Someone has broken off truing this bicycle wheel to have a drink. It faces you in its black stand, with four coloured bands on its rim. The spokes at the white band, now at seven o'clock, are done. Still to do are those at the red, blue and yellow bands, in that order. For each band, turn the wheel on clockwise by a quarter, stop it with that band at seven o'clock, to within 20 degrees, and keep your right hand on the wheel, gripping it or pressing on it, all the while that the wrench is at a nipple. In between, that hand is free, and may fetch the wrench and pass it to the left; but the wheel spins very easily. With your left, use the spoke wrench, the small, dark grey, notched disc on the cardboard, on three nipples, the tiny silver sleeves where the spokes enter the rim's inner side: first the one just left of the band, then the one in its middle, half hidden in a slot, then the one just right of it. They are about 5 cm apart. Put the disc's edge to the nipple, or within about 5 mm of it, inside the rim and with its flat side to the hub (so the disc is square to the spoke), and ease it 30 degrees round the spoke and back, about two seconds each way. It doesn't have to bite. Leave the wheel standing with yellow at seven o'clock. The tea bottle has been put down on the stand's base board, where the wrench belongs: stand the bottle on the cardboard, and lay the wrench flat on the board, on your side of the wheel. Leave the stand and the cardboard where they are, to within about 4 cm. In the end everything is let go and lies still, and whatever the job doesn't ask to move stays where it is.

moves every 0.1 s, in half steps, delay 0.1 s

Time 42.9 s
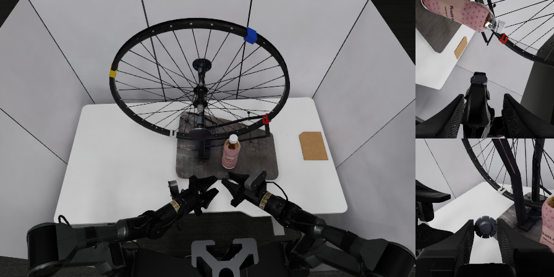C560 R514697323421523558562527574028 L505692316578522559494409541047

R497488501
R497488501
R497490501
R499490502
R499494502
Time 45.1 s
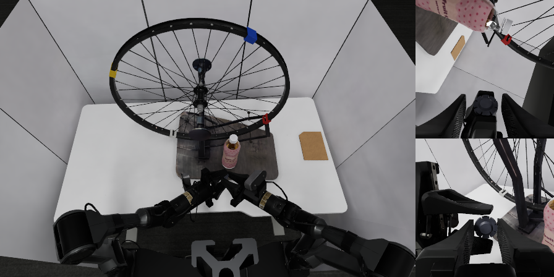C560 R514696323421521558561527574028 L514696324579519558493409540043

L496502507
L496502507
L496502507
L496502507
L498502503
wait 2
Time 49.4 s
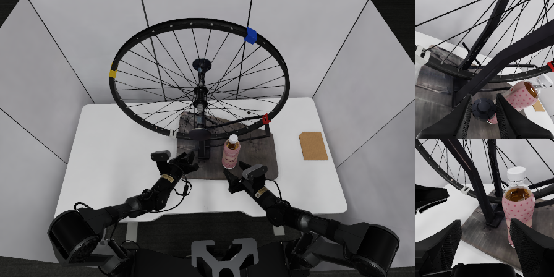C560 R521706339449532580586523546068 L479708352536533587589459479028

R510536554496546476514 L410516551530494590490
R510532544495546475517 L410510551527492591490
R511530538493546474512 L411504550525492590490
R512528529492542476511 L413496551523492591490
R512526522491538477507 L413492551520490591490
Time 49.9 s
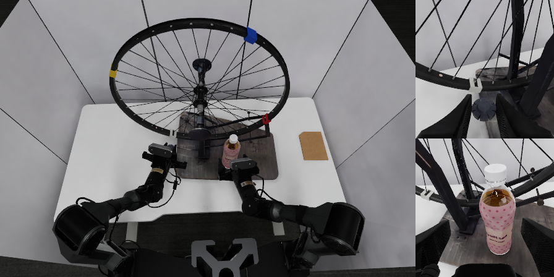C560 R521711348478538590597511519093 L463711361515532594596517479028

R510522514492528483505 L421490545517490585490
R507518507493520486500 L430490538515490576490
R505514503495510490500 L449492527509492556490
R504510500497506493500 L464492519506494539490
R503508499 L479494510503496521490
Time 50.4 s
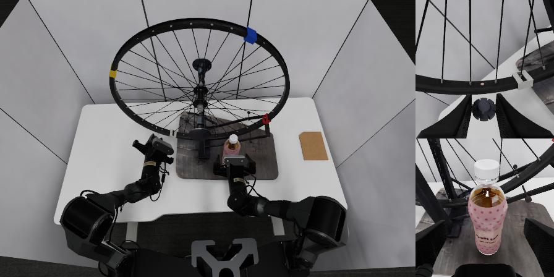C560 R522713351496542591600503503098 L449710369495525597574566487028

R500508500 L487496506502498508490
R500508500 L493498503
R500508500 L496498502
R501508498
R500504500
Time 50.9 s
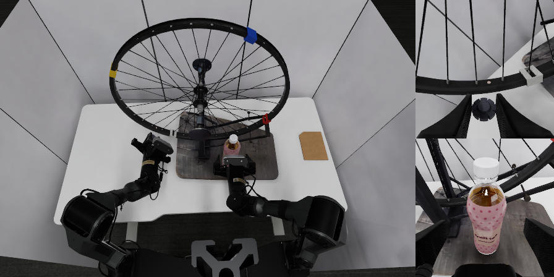C560 R522713351497542591600502502098 L447710370493524597570571488028

hold
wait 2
R500504512
R501508524
R500516548500500500496
R498522565
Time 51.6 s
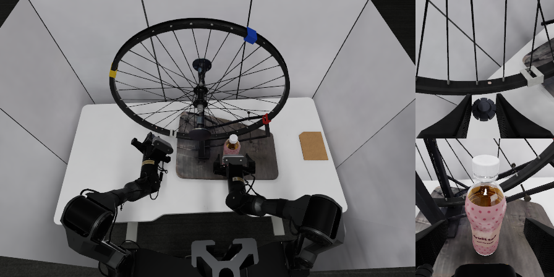C560 R523715354499542591600499501097 L447710370493523597570571488028

R495524568499496502491
R492522561498496503493
R492514545500496504494
R492510531
R495506516500496504490
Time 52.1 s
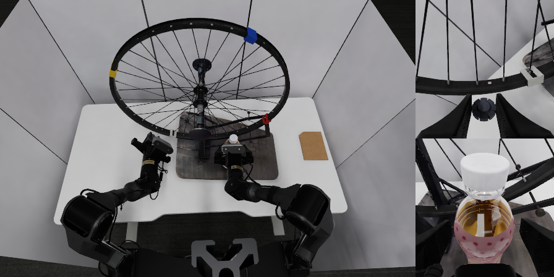C560 R523719365499543590600499501087 L447710370493523597570571488028

R496502507498498503491
R495502504
R496502502
R497504501
R497504501
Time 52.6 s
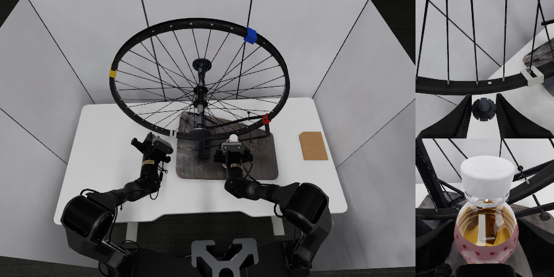C560 R522719366498542591600500502078 L447710371493523597570571488028

R497502501499498502460
R500502500500498500460
R498500499500498500460
R498500499500498500460
R498500499500500500460
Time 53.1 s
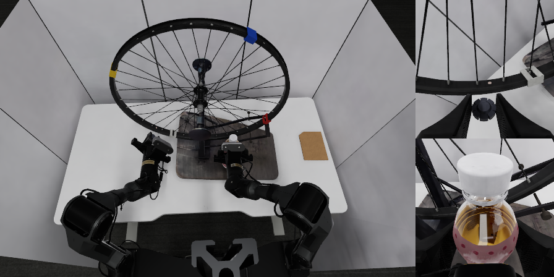C560 R522719366498543590600501502064 L447710371493523597570571488028

R499494497
R499488494
R504476486
R509462479
R534450469502498504490
R553438462507498507490
R580436464513500509490
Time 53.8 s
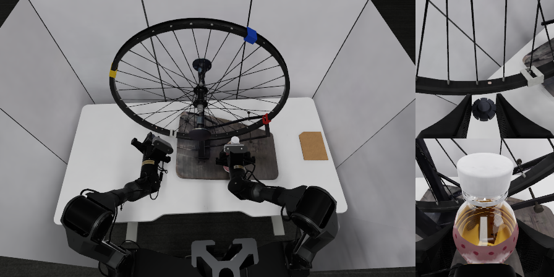C560 R525719361496548588600502504064 L447710371493523597570571488028

R600438469517502511490
R616448479518508509490
R618456486518510509490
R619460500518514505490
R618464512519516503490
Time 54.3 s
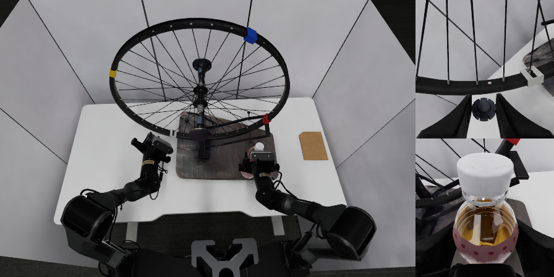C560 R546715354496546589600506502064 L447710371493523597570571488028

R619462529519520500490
R617460540520522499490
R614458552519524496490
R613456561518524495490
R611458571516524494490
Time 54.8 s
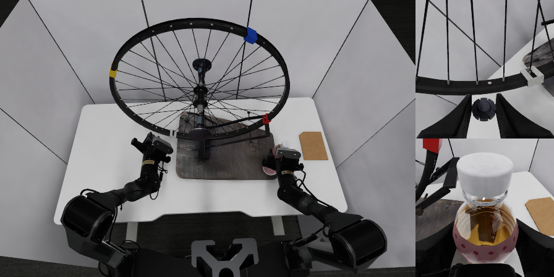C560 R570716358508545589599505488064 L447710371493523597570571488028

R610454577519522493490
R609450582519520493490
R611448583519520493490
R612450581519518493490
R613450580519516493490
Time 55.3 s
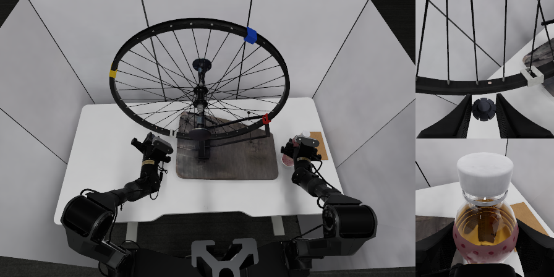C560 R592719370522547585597503474064 L447710371493523597570571488028

R614452578519512493490
R614452578516510494490
R606450573516508494490
R597448567516508494490
R571444555519506493490
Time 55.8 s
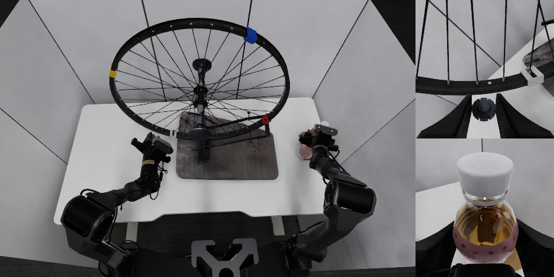C560 R614722382528550582594502467064 L447710371493523597570571488028

R553444543518504495490
R530446531518502495490
R520446525518502495490
R513446520517502492490
R511446519517500492490
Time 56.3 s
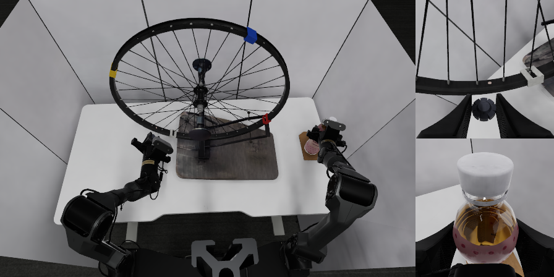C560 R621722386529551581594503465064 L447710371493523597570571488028

R511446519517500492490
R511446519519502493490
R510448518519502493490
R507454514516502494490
R505462510512500496490
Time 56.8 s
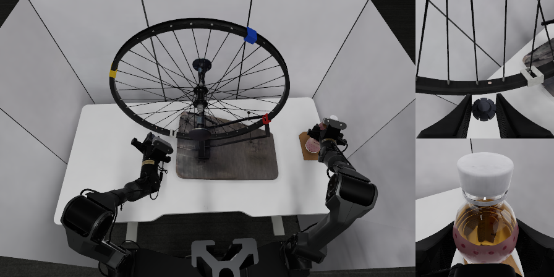C560 R622720388530548583594502465064 L447710371493523597570571488028

R501474506508500498490
R501484503
R500494500
hold
hold
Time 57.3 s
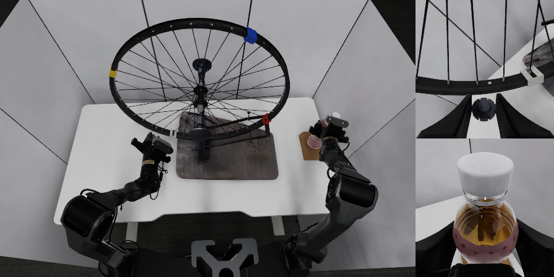C560 R622716389531544585594502465064 L447710371493523597570571488028

hold
hold
R500506500
R500512500
R500524500
